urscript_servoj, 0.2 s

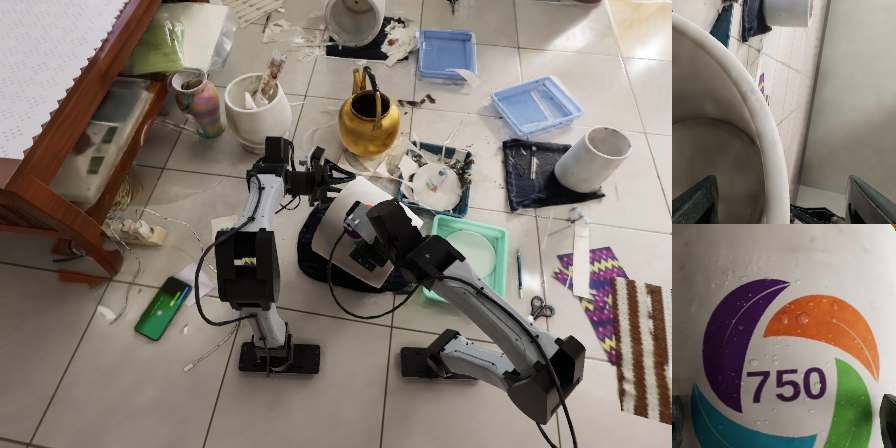R joints 42 63 59 -43 10 -21, 253 -13 229, 62 31 -72, 72 -59 37, 98. L joints 1 100 77 -41 76 -32, 370 43 242, 13 -97 -22, 11 -21 97, 63. Camera -129 41 971, 47 3 -88, 3 -100 -2
servoj([0.7347, 1.1066, 1.0356, -0.7539, 0.1786, -0.3634]) # right
rq_move(0) # right
servoj([0.0197, 1.7489, 1.3467, -0.7086, 1.3193, -0.5565]) # left
rq_move(92) # left

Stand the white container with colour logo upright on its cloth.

servoj([0.7029, 1.1085, 1.0134, -0.7448, 0.1343, -0.3799]) # right
servoj([-0.0068, 1.7432, 1.3006, -0.6497, 1.3332, -0.6278]) # left
rq_move(197) # left
